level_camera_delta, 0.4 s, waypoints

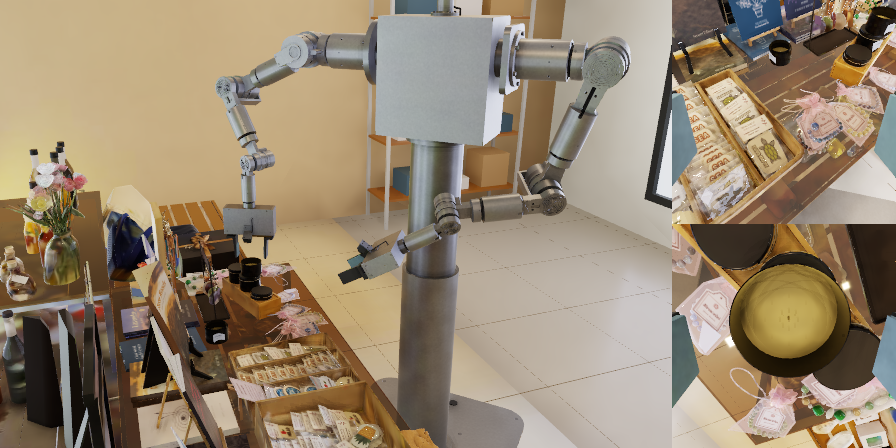R -260 750 1799, 0 100 0, -100 0 10, 81. L 35 658 1464, -83 51 23, 27 0 96, 82. Base. Camera 916, 0 34 94, 100 0 0

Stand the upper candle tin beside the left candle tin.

R497517500500500500501 L500500500500500500501 B500500500
